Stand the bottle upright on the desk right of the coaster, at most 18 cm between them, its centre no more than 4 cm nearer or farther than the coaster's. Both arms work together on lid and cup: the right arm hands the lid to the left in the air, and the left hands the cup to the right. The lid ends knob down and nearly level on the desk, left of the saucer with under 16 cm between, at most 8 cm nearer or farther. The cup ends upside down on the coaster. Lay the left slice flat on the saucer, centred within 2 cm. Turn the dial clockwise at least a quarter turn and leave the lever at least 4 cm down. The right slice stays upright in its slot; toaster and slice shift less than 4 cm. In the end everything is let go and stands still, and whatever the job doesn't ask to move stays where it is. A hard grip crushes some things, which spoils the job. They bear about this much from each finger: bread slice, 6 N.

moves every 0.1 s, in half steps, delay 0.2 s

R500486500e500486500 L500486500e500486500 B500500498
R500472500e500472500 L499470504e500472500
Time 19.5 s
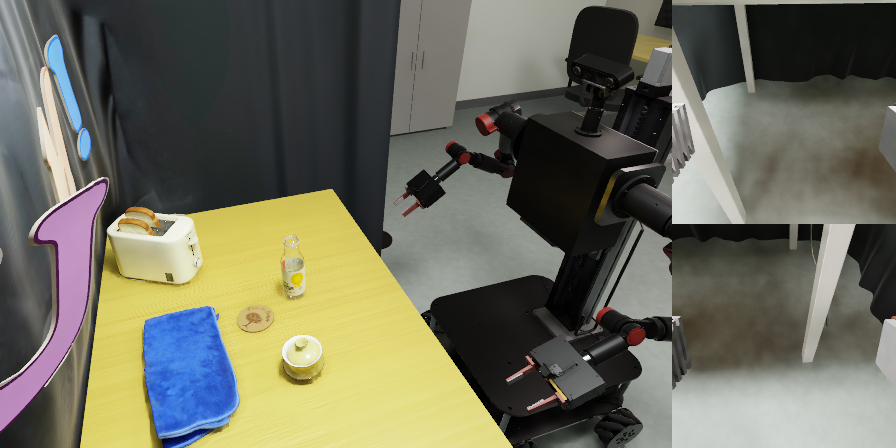C534 R566726599424561478473501596070e681707646 L609727401411538474472499596070e743712439 E500526

R501464502e500464500 L499464504e500464500
R501464502e502464501 L499464504e500466500
R500466500e500464500 L499464504e500466500
R500466500e500464500 L498464501e498464499
R500464500e500464500 L499464502e498464499
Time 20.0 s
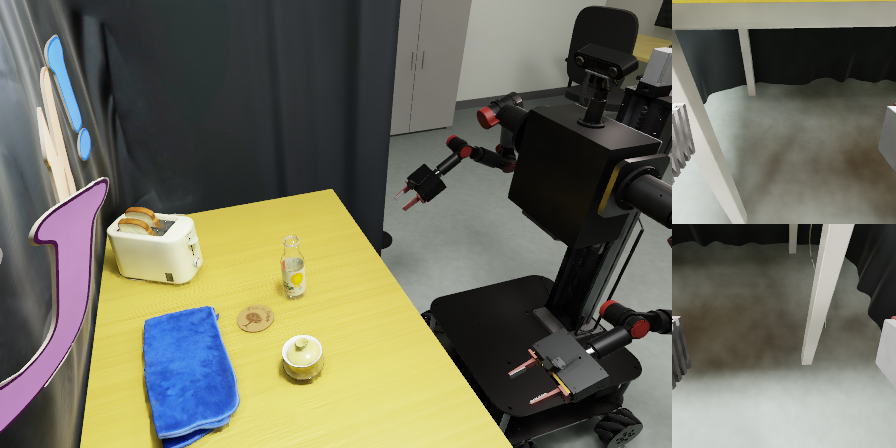C534 R566718599423560478473501596070e681700646 L609720401411538474472499596070e743704439 E500526

R500464500e500464500 L499464504e500464500
R499466502e499464502 L499464502e500466500
R501466502e501464502 L499464502e500466500
R502464501e502464501 L499464504e500466500
R500464500e500464500 L497464503e498466499
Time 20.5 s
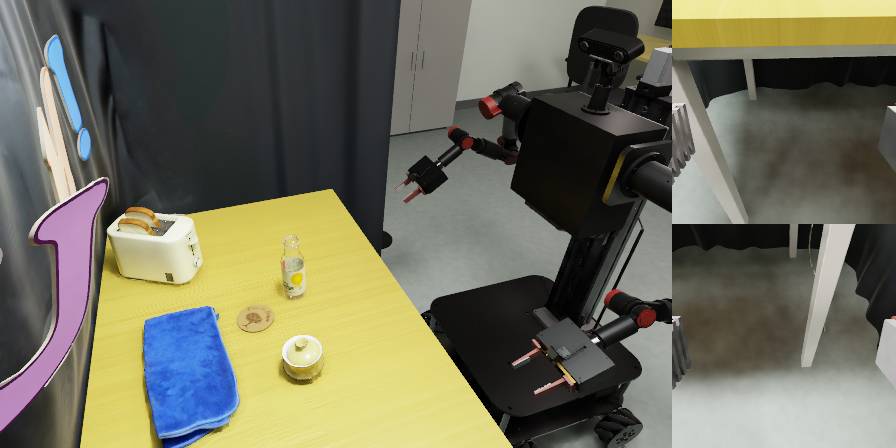C534 R566710599424561478473501596070e681691646 L609711401411538474472499596070e743695439 E500526

R499466502e500464500 L498464501e498466499
R501466502e500464500 L499464502e500466500
R502466501e500464500 L499464502e500464500
R500466500e500464500 L499464502e500464500
R500464500e498466499 L499464504e500464500
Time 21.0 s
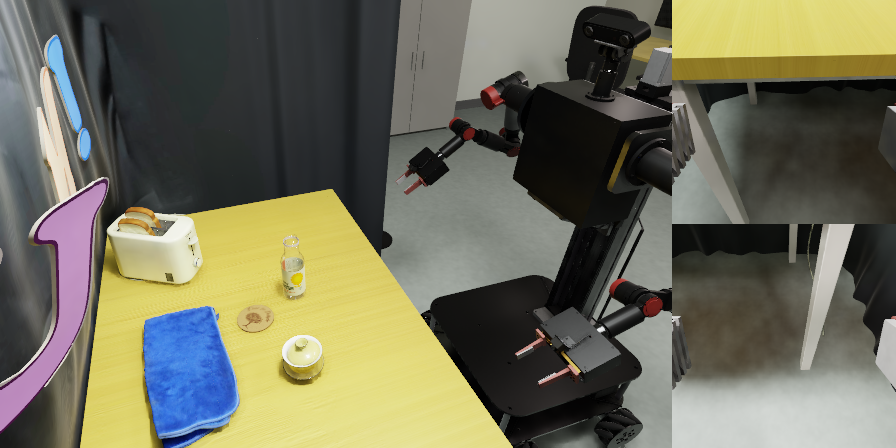C534 R566702599424561478473501596070e681683646 L609703401411538474472499596070e743688439 E500526

R500464500e500466500 L499464504e500466500
R499466502e500464500 L499464502e500466500
R499464502e500464500 L499464502e500464500
R502470501e500470500 L499470504e500470500
R502486501e502484501 L499484504e500486500
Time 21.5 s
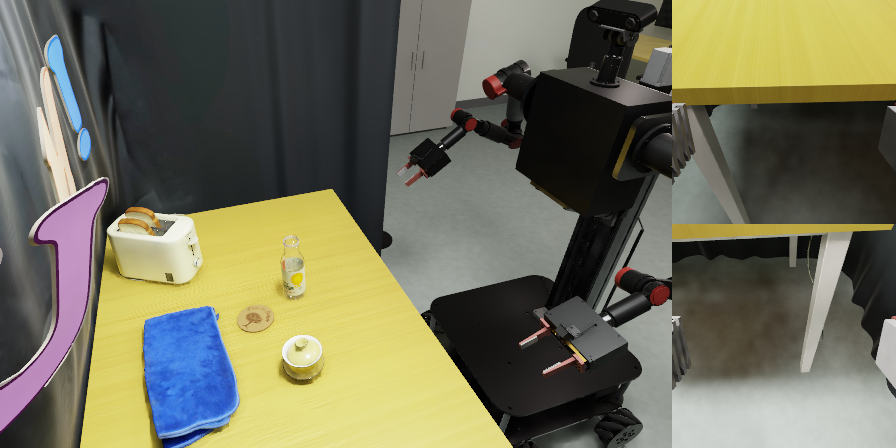C534 R566692599424561478473501596070e681675646 L609693401411538474472499596070e743679439 E500526

Re500496500 L498494501e498496499
Re500500500 Le498500499
Re499500502 Le500498500
Re499500502 Le500498500
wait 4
B505502500
B509503500
B514504500
B517505500
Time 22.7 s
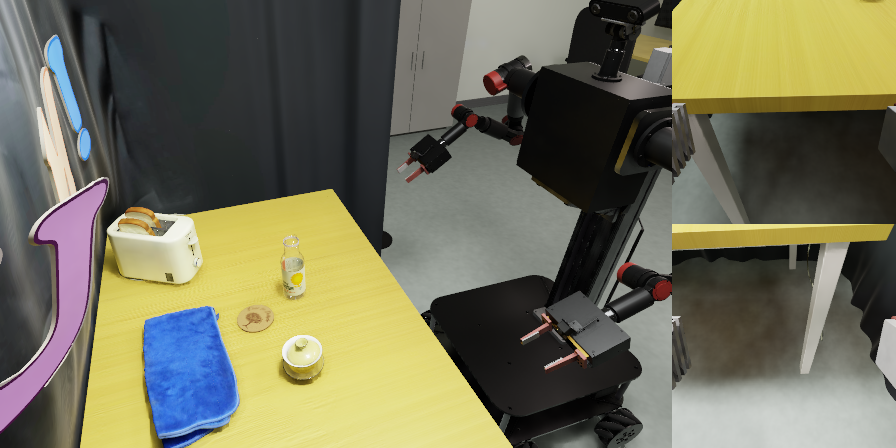C534 R566690599423560478473501596070e681672646 L609691400411538474472499596070e743676439 E500526

B518506500
B519506500
B519506500
B519506500
B518506500
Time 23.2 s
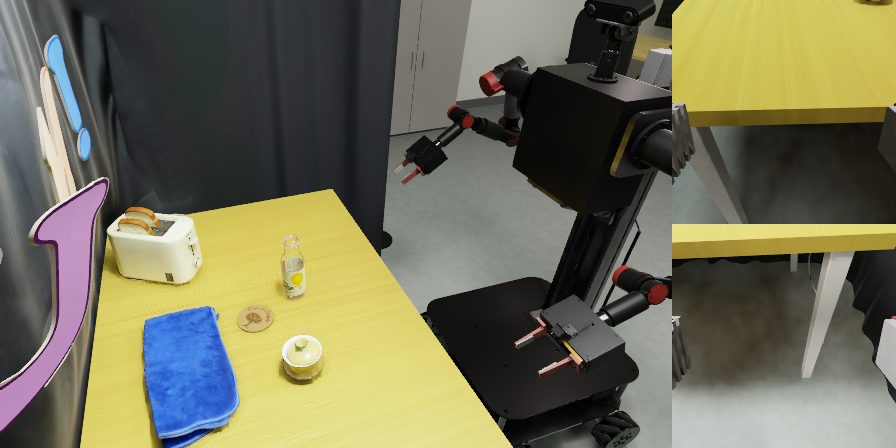C534 R561690596423560478473501596070e676672643 L604691397411538474472499596070e738676436 E500526

B518506500
B518506500
B518506500
B518506500
B518506500
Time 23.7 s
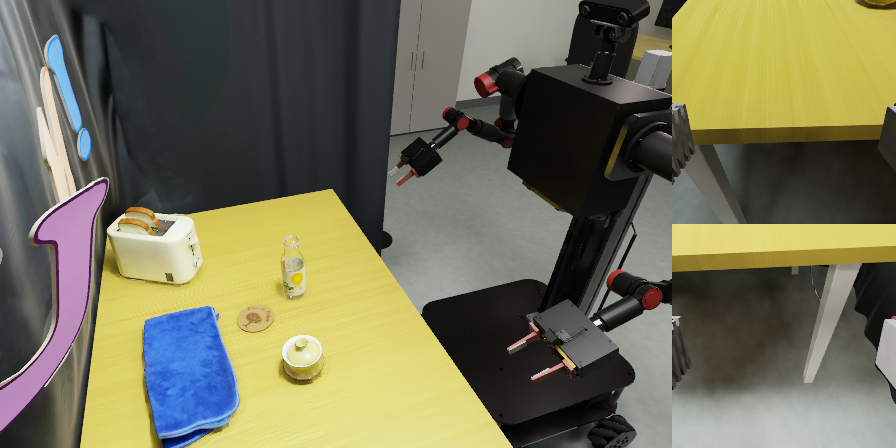C534 R556690592423560478473501596070e671672640 L599691394411538474472499596070e733676432 E500526

B518506500
B519505500
B519505500
B519505500
B518506500
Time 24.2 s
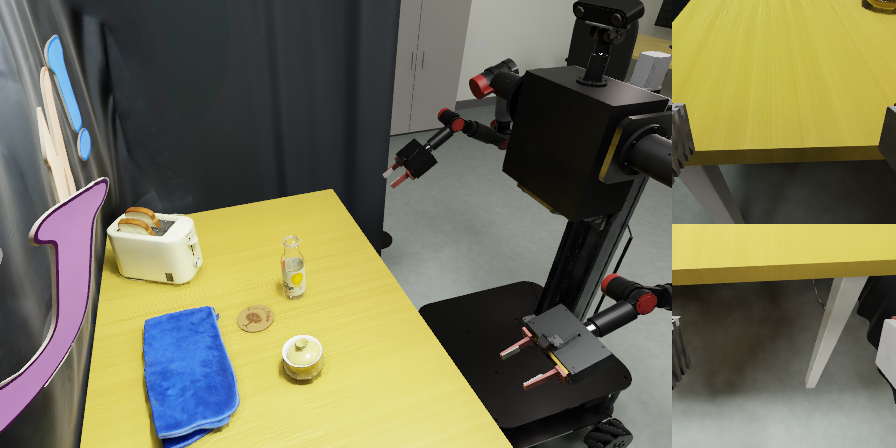C534 R551690589423560478473501596070e666672636 L594691391411538474472499596070e728676429 E500526

B518506500
B518506500
B518506500
B518506500
B518506500
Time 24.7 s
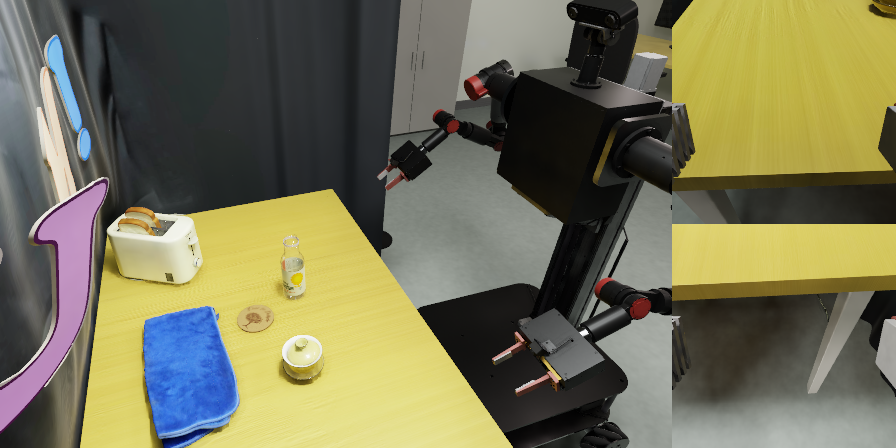C534 R546690586423560478473501596070e661672633 L589691387411538474472499596070e723676426 E500526

B518506500
B518506500
B519506500
B519506500
B519506500
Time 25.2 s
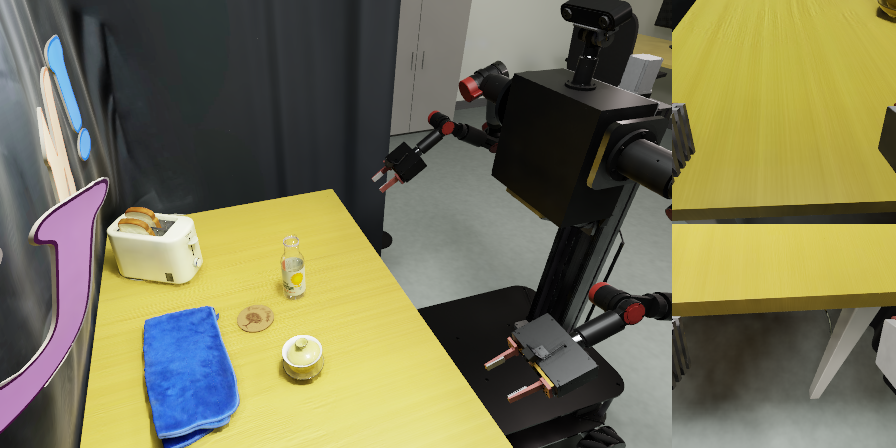C534 R541690582423560478473501596070e656672630 L584691384411538474472499596070e718676422 E500526

B518506500
B518506500
B518506500
B518505500
B518505500
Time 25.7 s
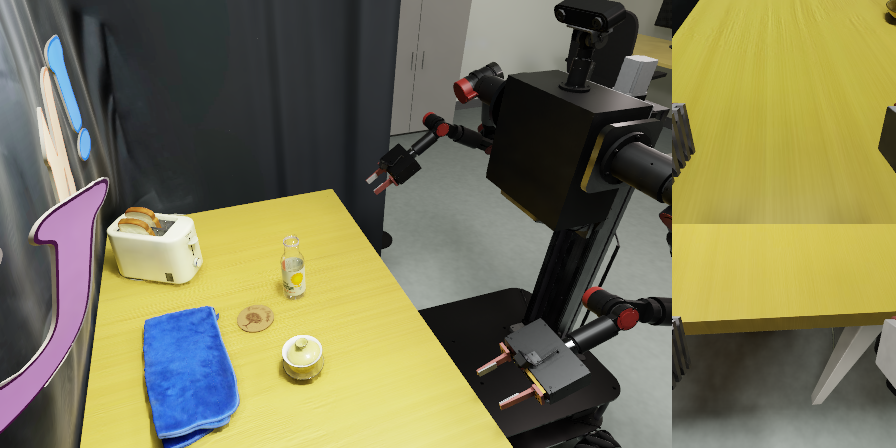C534 R535690578423560478473501596070e651672626 L578691380411538474472499596070e712676418 E500526

B518505500
B518506500
B519506500
B519506500
B519506500
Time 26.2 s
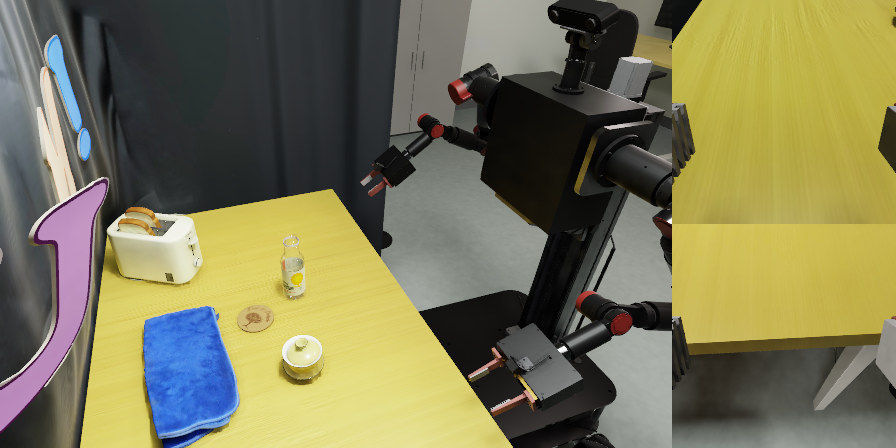C534 R530690575423560478473501596070e646672622 L573691377411538474472499596070e707676415 E500526

B518506500
B518506500
B518506500
B518506500
B518506500
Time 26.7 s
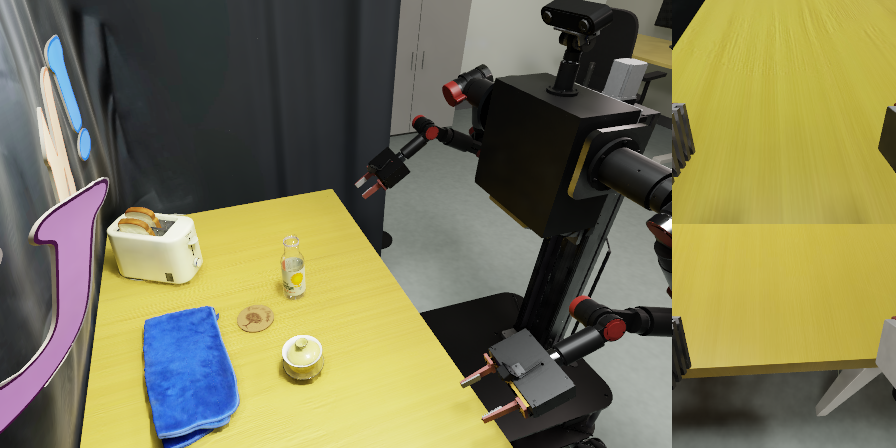C534 R525690571423560478473501596070e640672619 L568691373411538474472499596070e702676411 E500526

B518506500
B518506500
B519506500
B519506500
B519506500
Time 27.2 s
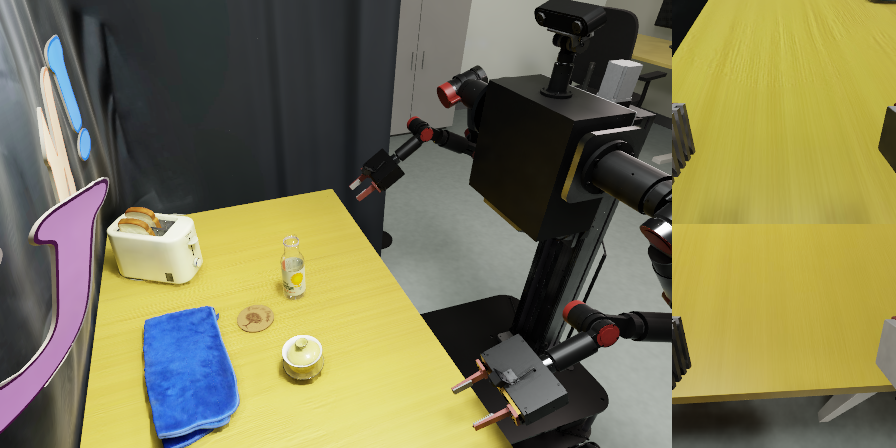C534 R521690568423560478473501596070e636672616 L564691370411538474472499596070e698676408 E500526

B518506500
B518505500
B518505500
B518505500
B518506500
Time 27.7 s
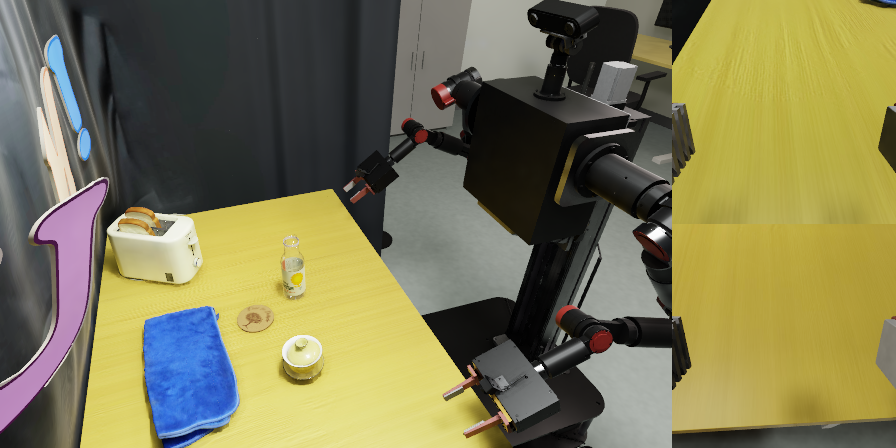C534 R515690565423560478473501596070e630672612 L558691366411538474472499596070e692676405 E500526

B518506500
B519506500
B519506500
B519506500
B518506500
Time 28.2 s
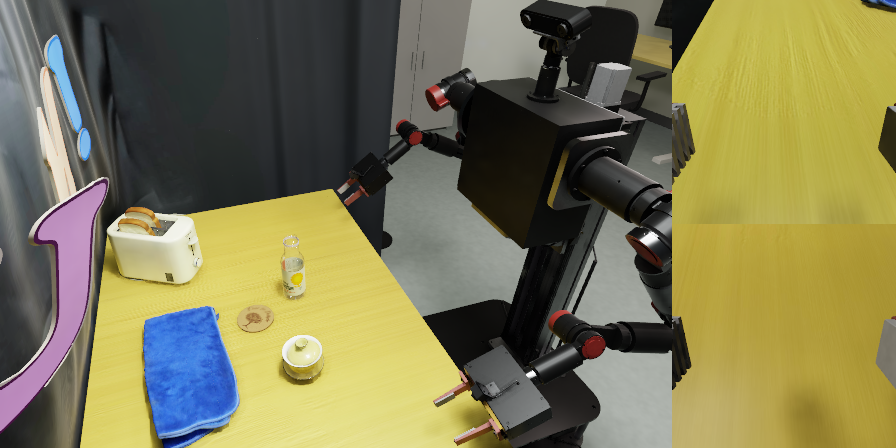C534 R510690562423560478473501596070e626672609 L553691363411538474472499596070e687676402 E500526

B518506500
B518506500
B518506500
B518506500
B518506500
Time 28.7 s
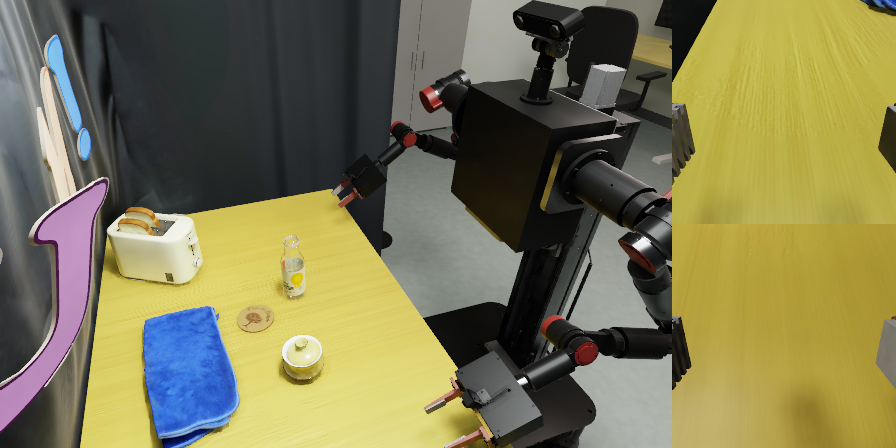C534 R505690558423560478473501596070e620672605 L548691359411538474472499596070e682676398 E500526

B518506500
B519506500
B519506500
B519505500
B518505500
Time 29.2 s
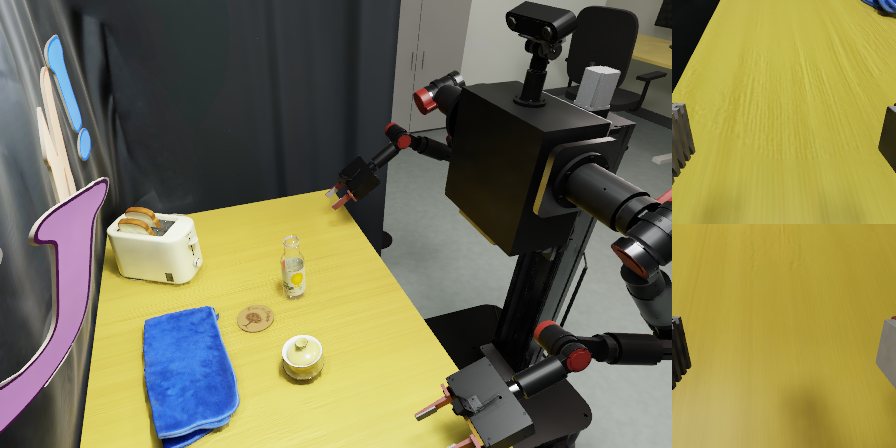C534 R500690554423560478473501596070e615672602 L543691356411538474472499596070e677676394 E500526

B518505500
B518506500
B518506500
B519506500
B518506500
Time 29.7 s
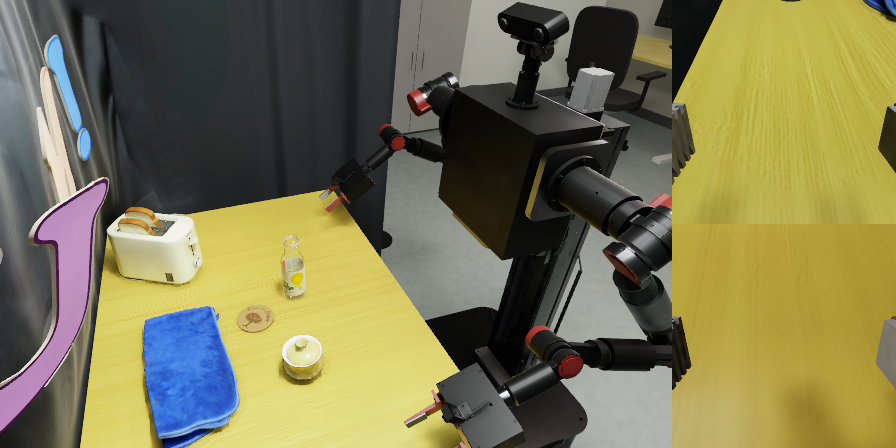C534 R495690551423560478473501596070e610672598 L538691352411538474472499596070e672676391 E500526

B518506500
B518506500
B518506500
B519506500
B519506500
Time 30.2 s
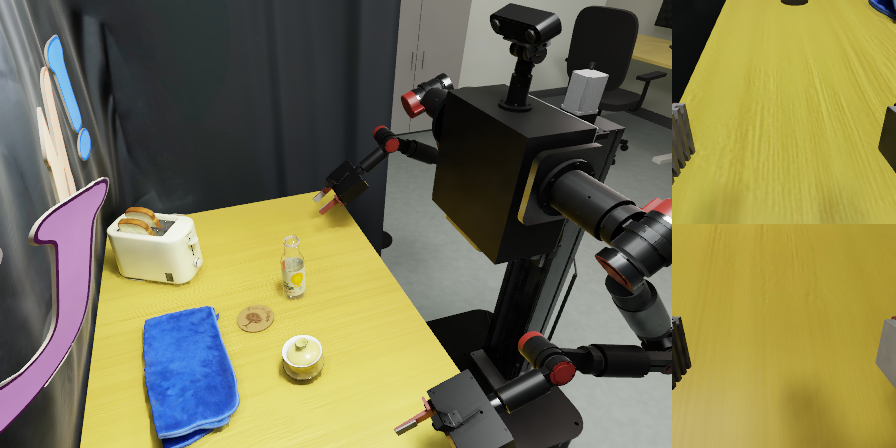C534 R490690547423560478473501596070e605672595 L533691349411538474472499596070e667676387 E500526

B519506500
B518506500
B518506500
B518506500
B518506500
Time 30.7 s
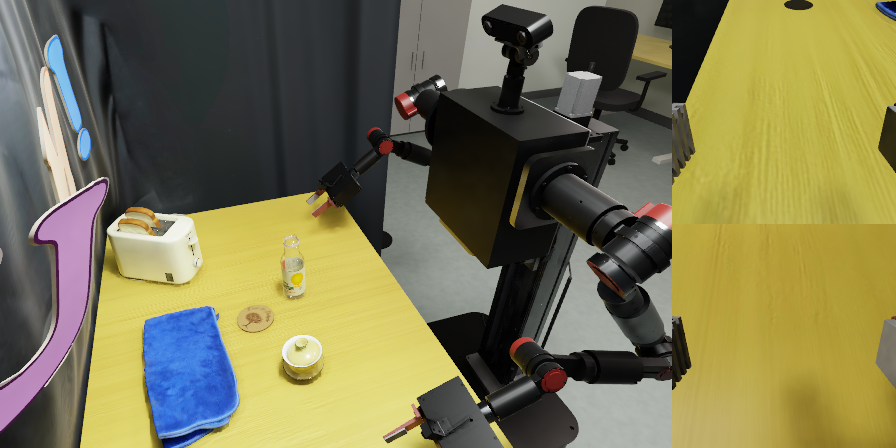C534 R485690544423560478473501596070e600672592 L528691346411538474472499596070e662676384 E500526

B518506500
B518505500
B518505500
B519505500
B519506500
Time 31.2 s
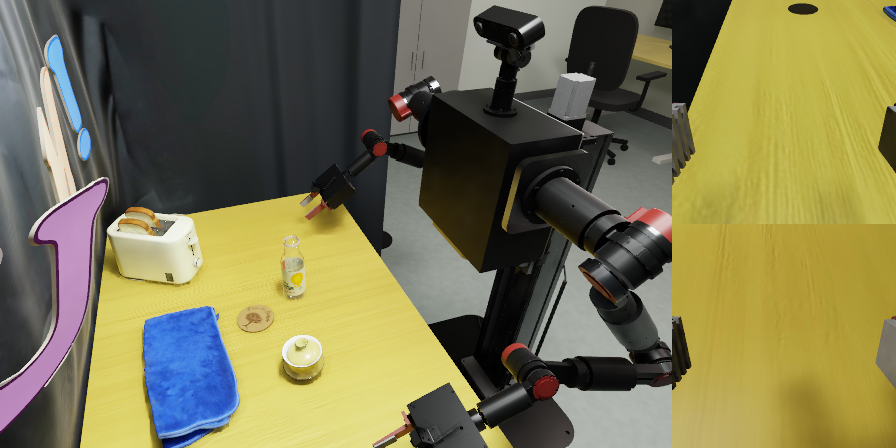C534 R480690541423560478473501596070e595672588 L523691342411538474472499596070e657676381 E500526

B519506500
B518506500
B518506500
B518506500
B518506500
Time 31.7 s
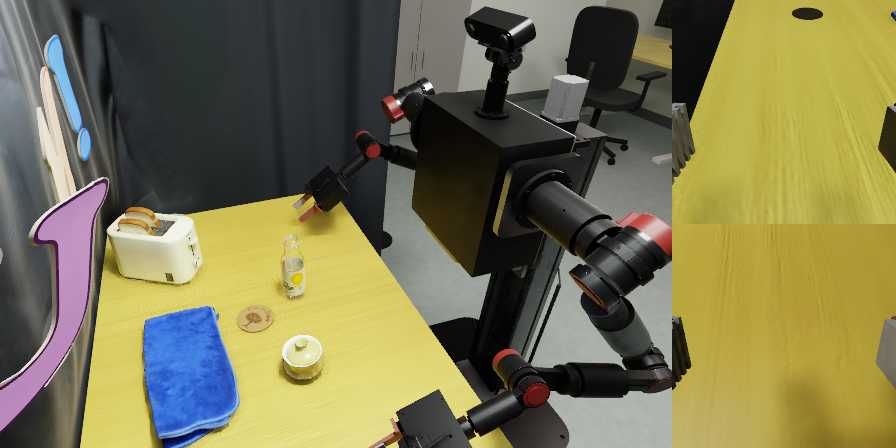C534 R474690537423560478473501596070e589672584 L517691339411538474472499596070e651676377 E500526

B518506500
B518506500
B518506500
B519506500
B519506500
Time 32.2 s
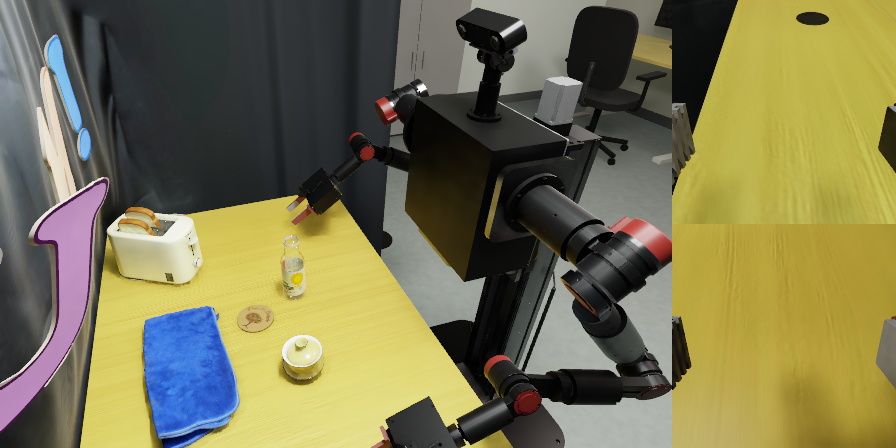C534 R469690534423560478473501596070e584672581 L512691335411538474472499596070e646676374 E500526

B519506500
B514504500
B509503500
hold
hold
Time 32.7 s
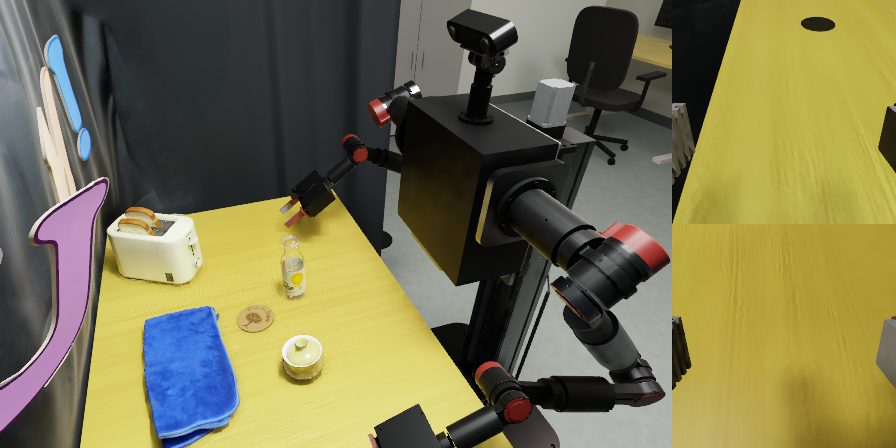C534 R465690531423560478473501596070e580672578 L508691332411538474472499596070e642676371 E500528

hold
hold
E500655
E500655
E500608
E500538
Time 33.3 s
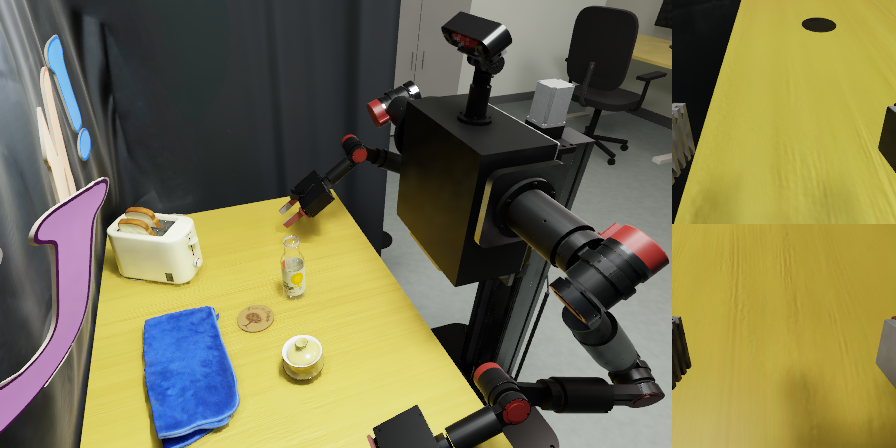C534 R464690530423560478473501596070e580672578 L507691332411538474472499596070e641676370 E500538

E500506
hold
hold
L495486522500508500500
L491472543499516502500
L484454573501526502500
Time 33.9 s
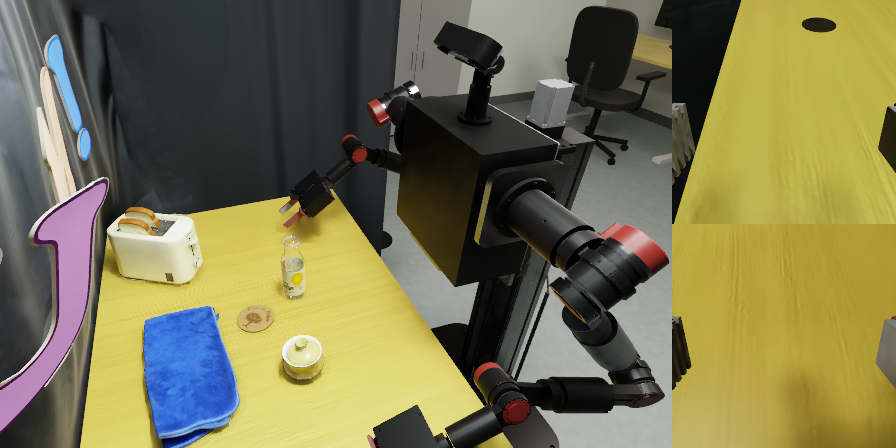C534 R464690530423560478473501596070e580672578 L507690334411538477474499597070e641676366 E500557

L480440592501532502500
L478436598501536504500
L479434602501538504500e413406164
L477434608494542505500e344370178
L479432617494544505500e313374265
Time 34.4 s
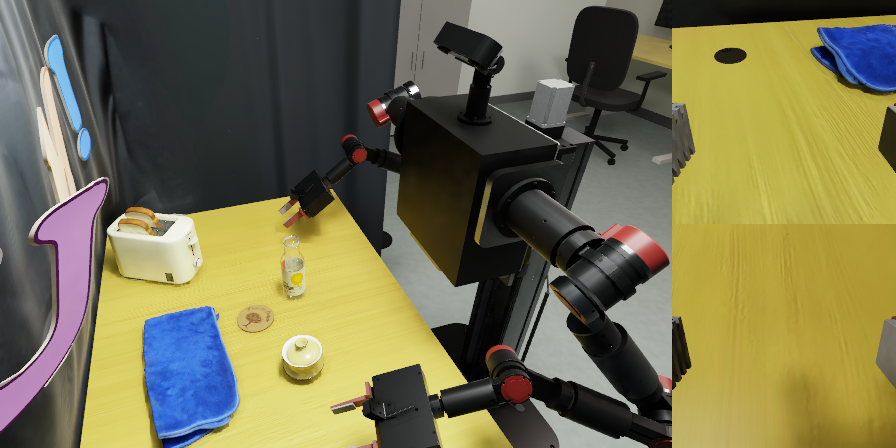C534 R464690530423560478473501596070e580672578 L502676357407536503501494600070e633671339 E500557

L479440615492542506500e346436394
L473446609496538507500
L474458613501536504500
L473464615501534504500e418552550
L472472619503532503500e423564573
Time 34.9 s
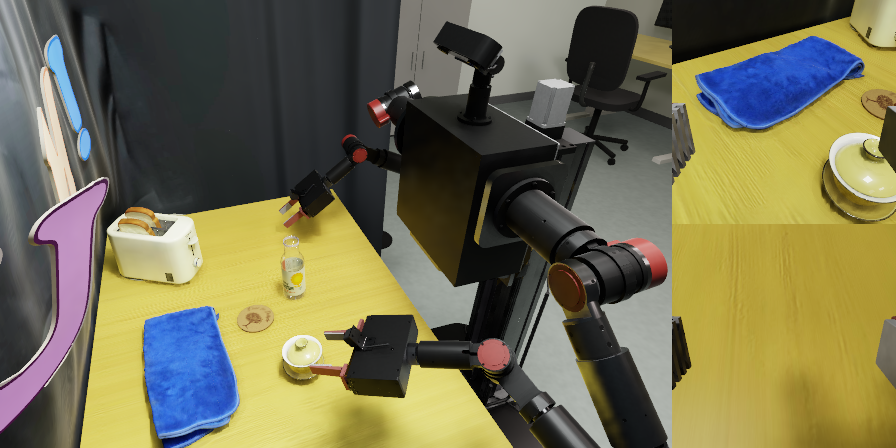C534 R465690530423560478473501596070e580672578 L496663385412532534535497594070e601658305 E500557

L475480622506532502500
L475484622503532503500
L473490622501530504500e423530573
L474496620501530502500e428522572
L475498622503530503500
